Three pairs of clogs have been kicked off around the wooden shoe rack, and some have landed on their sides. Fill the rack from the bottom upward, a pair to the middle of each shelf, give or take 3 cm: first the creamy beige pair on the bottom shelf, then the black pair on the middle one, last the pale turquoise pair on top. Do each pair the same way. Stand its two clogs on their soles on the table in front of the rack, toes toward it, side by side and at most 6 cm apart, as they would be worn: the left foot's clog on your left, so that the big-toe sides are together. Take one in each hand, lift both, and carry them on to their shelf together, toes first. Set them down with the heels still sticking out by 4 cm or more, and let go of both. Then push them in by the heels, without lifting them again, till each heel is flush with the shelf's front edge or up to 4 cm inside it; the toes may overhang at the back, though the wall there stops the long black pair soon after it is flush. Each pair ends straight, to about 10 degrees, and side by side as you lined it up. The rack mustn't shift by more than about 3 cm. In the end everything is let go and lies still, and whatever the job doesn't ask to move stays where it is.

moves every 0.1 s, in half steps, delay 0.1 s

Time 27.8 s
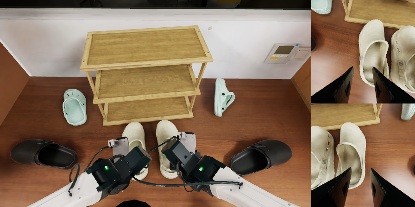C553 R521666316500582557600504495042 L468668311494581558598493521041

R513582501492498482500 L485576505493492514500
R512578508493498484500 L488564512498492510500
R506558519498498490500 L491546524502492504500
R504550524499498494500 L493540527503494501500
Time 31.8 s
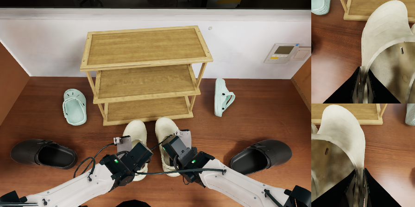C553 R522676323505581558600494501015 L466678316486582556598503520013

hold
hold
hold
hold
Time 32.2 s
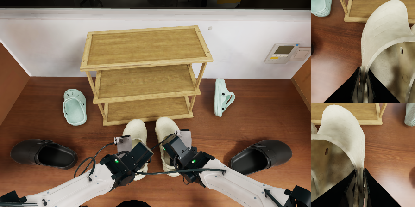C553 R523676324505581559600493501015 L466678317485581557598504520013

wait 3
R486508541498502501490 L502510539496498502490
R474516584 L506516576495498502490
R470522619497502503490 L498520613495500504490
R474530622495498504490 L485522623495502504490
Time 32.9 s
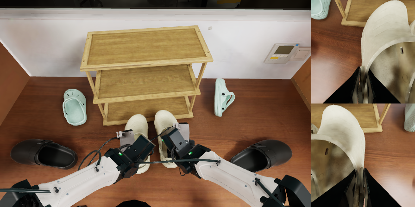C553 R520674334505579561600496497015 L468678326485580558597502523013

R477530620496494506490 L480522625496506506490
R476528618499492507490 L481522623496508506490
R482530600497492503490 L478522607496510506490
R486532585498492501490 L476520594498510505490
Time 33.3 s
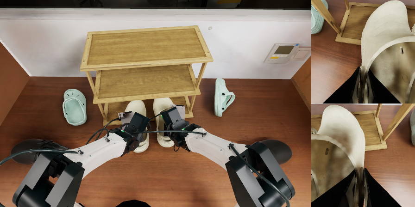C553 R519676356504577564600499494015 L466680348482578560597502525013

R488532556496492500490 L479516564497510503490
R490530535496492500490 L483516545496508502490
R489528514494492501490 L489512520496508500490
R487526506495492502490 L495512509496506500490
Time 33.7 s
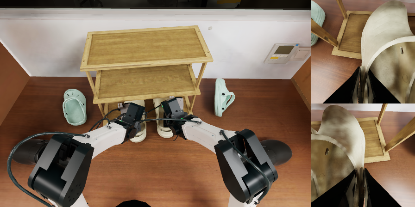C553 R518677367505576565600498495015 L463682359482577561597504524013

R487524499495494502490 L496510502496504500490
R488522499495494502490 L496510502
R488522499495494502490 L496510502
R488522499495494502490 L496510502
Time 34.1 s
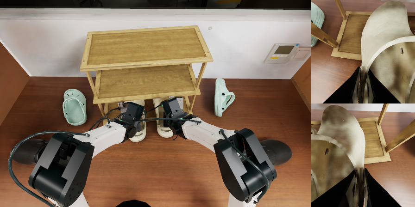C553 R518678367504576565600498496015 L463682360482577561597505522013

R490520498495496502490 L496508502
R495514498 L498506501
R497506499 L501502502
hold
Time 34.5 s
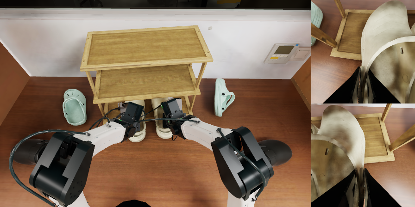C553 R517680367502577564600499498015 L462683360483578560597505522013

hold
hold
hold
R502500499499500498528 L499500498500500500530
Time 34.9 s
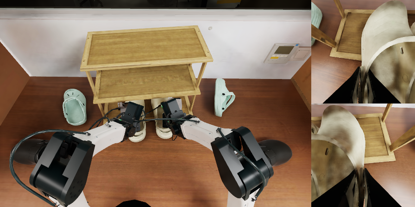C553 R517680367502577564600499498015 L462683360483578560598504522013

R502500499499500498528 L499500498500500500530
R501500497499500498520 L498500496500500500521
R503506492 L498504495
R504464479507500501500 L503460483510500498500
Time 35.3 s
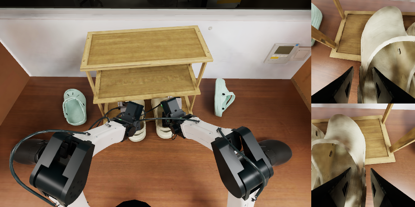C553 R516679368501577564600500498042 L463682361483577561598504522042

R501422464520500504500 L512416473522500495500
R514416428513500501500 L505412434515502500500
R523428400505500496500 L496424403506500504500
R520482375499494492500 L496472379503506507500
